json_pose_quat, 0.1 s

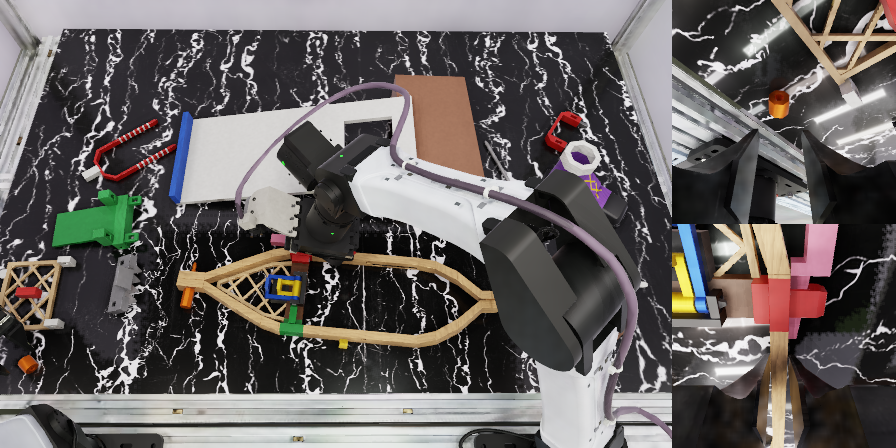R 291 -18 19, 0 26 -96, 100 -5 -1, 13. L 131 412 52, 0 1 -100, 80 -60 -1, 34. Camera -10 -11 724, 45 -1 -89, 0 -100 1
{"right": {"position": [0.291, -0.018, 0.019], "rotation": [0.097, -0.720, -0.681, -0.092], "gripper": 0.013}, "left": {"position": [0.131, 0.412, 0.052], "rotation": [0.005, -0.895, -0.446, -0.004], "gripper": 0.034}}

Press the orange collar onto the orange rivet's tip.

{"right": {"position": [0.293, -0.020, 0.018], "rotation": [0.093, -0.721, -0.680, -0.092], "gripper": 0.000}, "left": {"position": [0.130, 0.413, 0.034], "rotation": [-0.002, -0.903, -0.429, 0.000], "gripper": 0.035}}
